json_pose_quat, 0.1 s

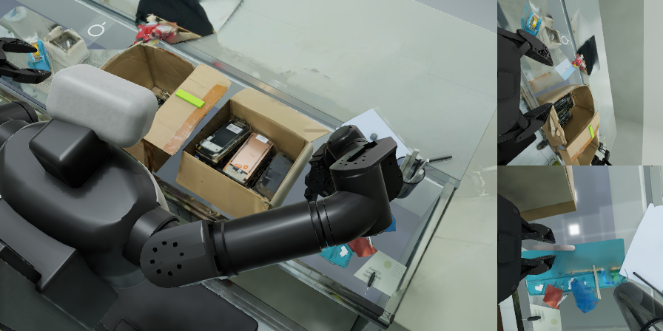R 409 -314 27, -1 -5 -100, -13 -99 5, 29. L 269 443 275, 73 -32 -60, -39 -92 1, 92. Camera -163 -460 1216, 42 27 -87, 54 -84 0
{"right": {"position": [0.409, -0.314, 0.027], "rotation": [0.025, 0.998, -0.063, -0.003], "gripper": 0.029}, "left": {"position": [0.269, 0.443, 0.275], "rotation": [0.094, 0.877, -0.174, 0.438], "gripper": 0.092}}

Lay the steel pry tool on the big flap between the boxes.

{"right": {"position": [0.410, -0.314, 0.022], "rotation": [0.032, 0.998, -0.062, -0.004], "gripper": 0.031}}
